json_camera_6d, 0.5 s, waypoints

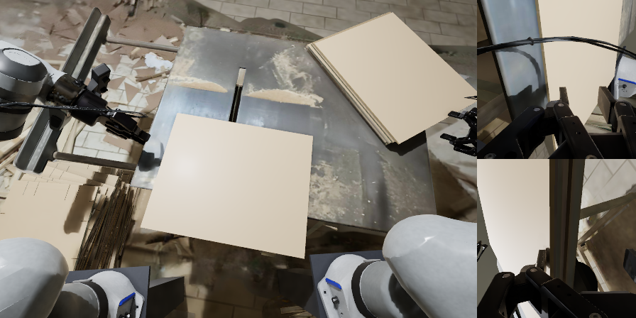R 658 -108 778, -55 -43 72, 23 75 62, 80. L -256 -56 660, 77 48 41, 54 -15 -83, 36. Camera 676, 3 -38 -92
{"right": {"position": [0.658, -0.108, 0.778], "rotation": [0.804, -0.506, 0.313, 0.228, 0.748, 0.623], "gripper": 0.080}, "left": {"position": [-0.256, -0.056, 0.660], "rotation": [0.338, -0.864, 0.374, 0.538, -0.148, -0.829], "gripper": 0.036}}

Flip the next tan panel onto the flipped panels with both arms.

{"right": {"position": [0.672, -0.085, 0.776], "rotation": [0.803, -0.506, 0.315, 0.243, 0.760, 0.603], "gripper": 0.080}, "left": {"position": [-0.256, -0.056, 0.660], "rotation": [0.337, -0.864, 0.374, 0.538, -0.149, -0.830], "gripper": 0.036}}
